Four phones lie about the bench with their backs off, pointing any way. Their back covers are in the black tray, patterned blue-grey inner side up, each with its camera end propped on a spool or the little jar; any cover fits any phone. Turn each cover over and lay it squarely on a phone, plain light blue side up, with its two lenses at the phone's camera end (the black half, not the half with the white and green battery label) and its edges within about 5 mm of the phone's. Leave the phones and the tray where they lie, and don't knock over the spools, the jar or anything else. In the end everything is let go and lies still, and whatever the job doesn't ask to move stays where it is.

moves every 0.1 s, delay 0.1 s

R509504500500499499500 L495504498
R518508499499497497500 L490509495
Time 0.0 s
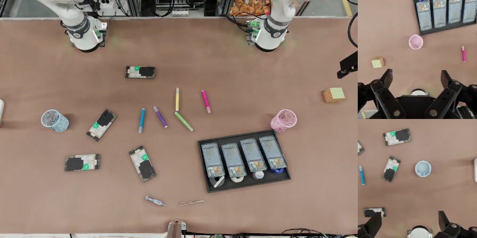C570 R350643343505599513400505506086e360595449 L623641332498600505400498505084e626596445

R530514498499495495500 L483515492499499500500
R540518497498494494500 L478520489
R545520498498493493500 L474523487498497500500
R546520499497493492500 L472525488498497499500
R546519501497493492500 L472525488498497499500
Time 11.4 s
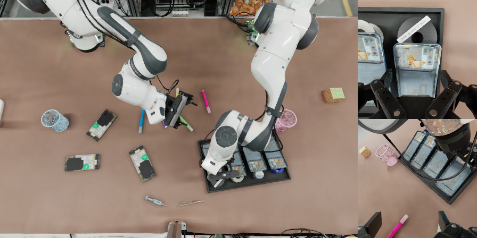C570 R512717333570572498456541420086e394623413 L537757285502599489401500484084e592655393

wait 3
L499501501
hold
L499502501
hold
hold
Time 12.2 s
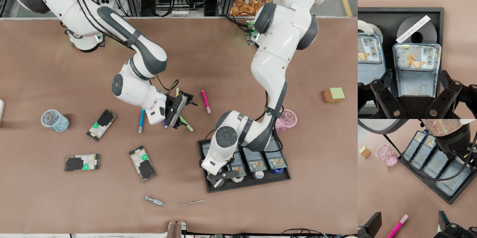C570 R512717333570572498456541420086e394623413 L537757285502599489401500484084e592655393

L499501500
L500501500
L500502500
L500502500
L499502500
L499502500
hold
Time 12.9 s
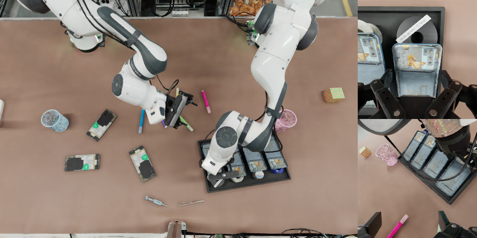C570 R512717333570572498456541420086e394623413 L537758285501599489401500484084e592656393

L499502500
hold
L499502500
hold
L500502500
hold
L500502500
hold
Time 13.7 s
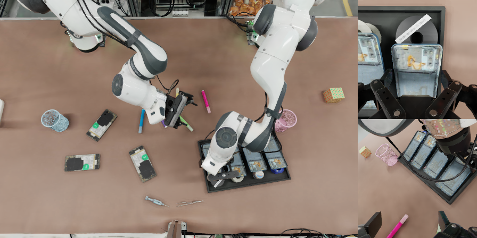C570 R512717333570572498456541420086e394623413 L537759285501599489401500484084e592657393

hold
L500502500
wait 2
L500502500
L500503500
L500504500
L500504500
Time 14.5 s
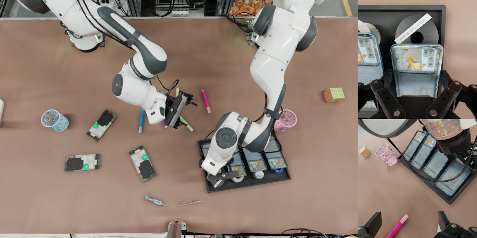C570 R512717333570572498456541420086e394623413 L537760285501599489401500484084e592657393

L500504499
L500504499
L500501499500500500466
L500499500500500500466
L500497500500500500467
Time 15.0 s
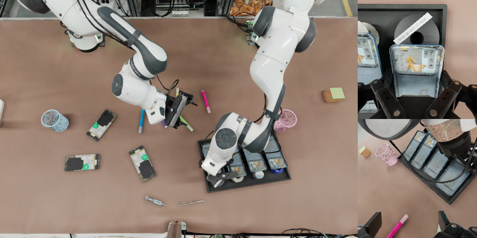C570 R512717333570572498456541420086e394623413 L537762285501599490401500484084e592658393

L500498501501500500473
L500498501501500500473
L500498501501500500473
L500499502
L500499503
L500500503
L501500503
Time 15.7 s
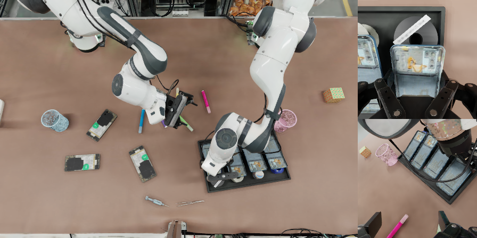C570 R512717333570572498456541420086e393623413 L537761285501599489401499485077e592658393

L501499502
hold
hold
hold
hold
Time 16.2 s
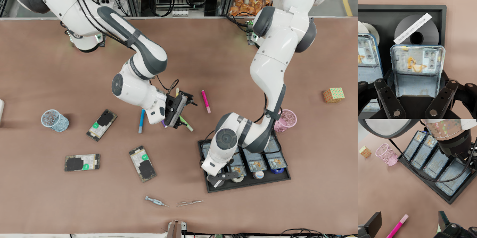C570 R512717333570572498456541420086e393623413 L537761285501600490401499485077e592658393

hold
L500485500
L500471500
L500457502
L499447504
L500447506
R496497500502502498500 L498449511501501504490
R493493500504504495500 L496452515501502508490
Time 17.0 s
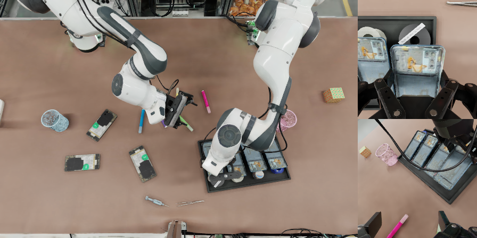C570 R512717333570572498455541420086e393623413 L536746284500599489401498485077e593652394

R493493500504504495500 L498467517502502508490
R488489500505505493500 L499469520503503513490
R486486500507507491500 L497469522503504518490
R483483500510508489500 L494466525502505522490
R480482500511508488500 L494463527502505524490
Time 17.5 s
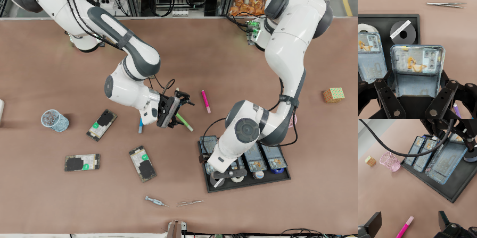C570 R509713332575566498454551427086e389621412 L531731286482598493402481488077e598641396

R479480500512508487500 L493461531502505524490
R480479502512507486500 L492462533501505523490
R481478503513506486500 L490464534501505523490
R481477504514506486500 L489466535501504523490
R482476503514506486500 L488468535501504523490
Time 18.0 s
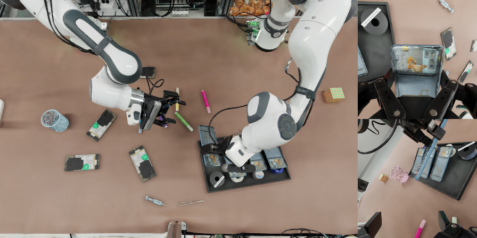C570 R501707332585553498456568441086e379618412 L526716293449586499414449494077e612630398

R482475503514505486500 L488469534500504523490
R483474502514505486500 L487471533500503522490
R483473502514504485500 L486472533500503522490
R484472501514504485500 L484473532500503522490
R484472501514504485500 L482474532500503522490
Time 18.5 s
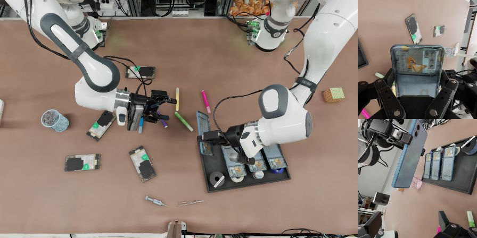C570 R494701332592539499464583457086e372615413 L519703301424565504435424497077e622625400

R484471500515504485500 L480476531500502522490
R485470500515503486500 L478478529500502522490
R487468500516503486500 L475481528501502522490
R489466500517502486500 L473482526501502523490
R497465500518502486500 L470484524501502524490
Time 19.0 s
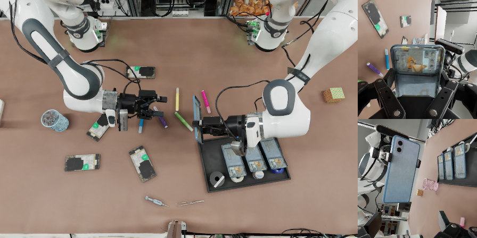C570 R487692332598521499480595475086e365614414 L510688311407534510465406501077e632626400

R504467500518501486500 L469486522501502524490
R506474499514501490500 L476493517502501517490
R511480499512500491500 L477497514502501514490
R512485497511500491500 L478497511502500512490
R513487496510500491500 L479495509501500511490
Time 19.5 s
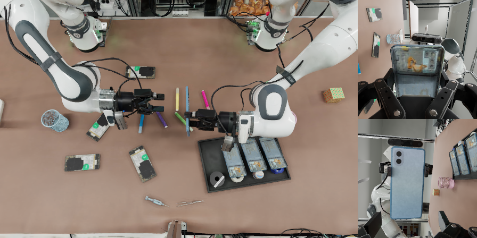C570 R487685333600509500491599489086e363613414 L501682317401510513490401501077e636634395

R511490494509500492500 L482496506501500509490
R511492493507500493500 L484499504501500505490
R512492492506500494500 L484501503
R512492491506500494500 L483502503
R513491491505500494500 L482502504
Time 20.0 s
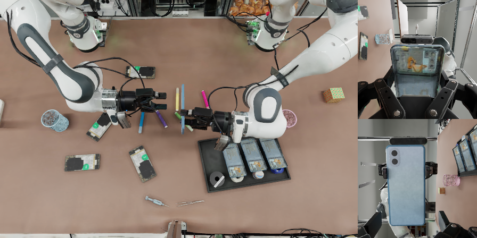C570 R490684334600505500495600496086e363614413 L496680318401499513501400501077e637639392

R512491490505500495500 L484503504
R511490489504500495500 L486504504
R510490488504500495500 L489505503
R509490487504500496500 L490506502
R509491487504500496500 L490506502
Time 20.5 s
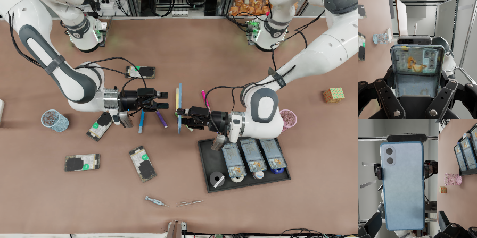C570 R491684335600504501496600497086e363615412 L493679319401498514502400501077e635640392

R509492488504500496500 L490506502
R509492488504500496500 L490507503
R509493488504500496500 L489507503
R509494489503500496500 L489507503
R506497492502500497500 L489507502
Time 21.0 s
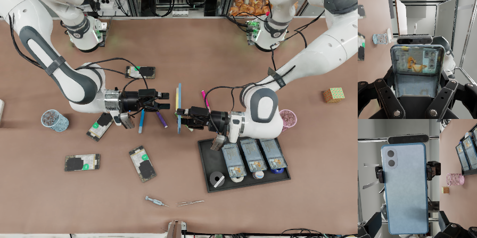C570 R493682334600502501498600499086e364616411 L493679319401498514502400501077e635640392

R504499496 L489507502
R502500498 L489507502502499498490
L490507502502499498490
R501498500 L490507502502499498490
R501498500 L490507502502498498490
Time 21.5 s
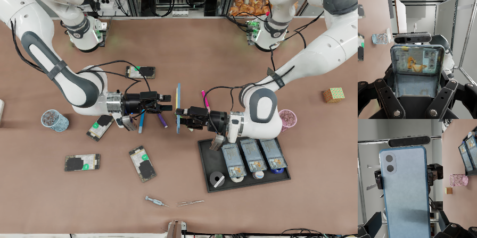C570 R495682332600499501501600501086e364618409 L492679319401498514502400501077e634641391

L489507503502499498490
L490506503
L494504503
L497502501
hold
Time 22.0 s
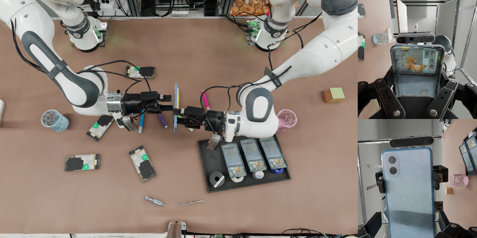C570 R495681332600499501501600500086e364618409 L490681319401498514502400500077e633641391

hold
hold
hold
hold
hold
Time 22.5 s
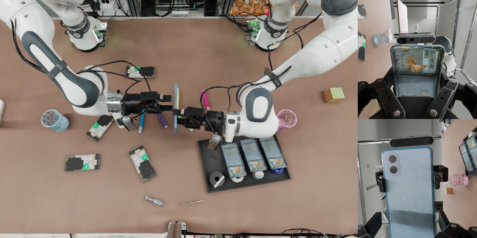C570 R495682332600499501501600500086e364618409 L490681319401499513501400500077e633641391

hold
hold
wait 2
R500500501499500501500
R501500501
R501500501499501502500
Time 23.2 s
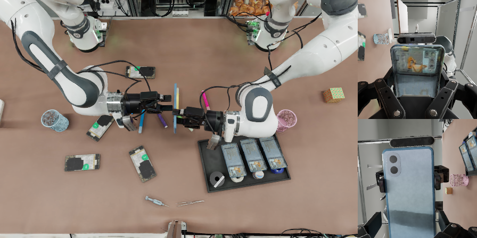C570 R495681332600499501501600500086e364618409 L489681319401499513501400499077e633641391

hold
R501501500
R501503500499502503500
R501504500500502503500
R501503500
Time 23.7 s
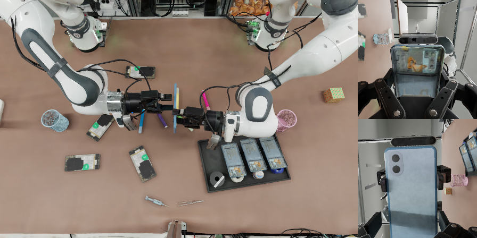C570 R495681332600501501499600499086e365617410 L489681319401499513501400499077e633641391

R501502501
R501501501
hold
R501501501
R502501501
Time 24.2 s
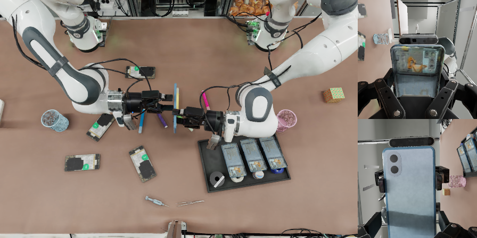C570 R496681332600502500498600499086e365617410 L489681319401499513501400499077e633641391

R502500500
R502500500
R502499500
R502499500
R503499499
R503499499
R503499499
R503499499
R503499498
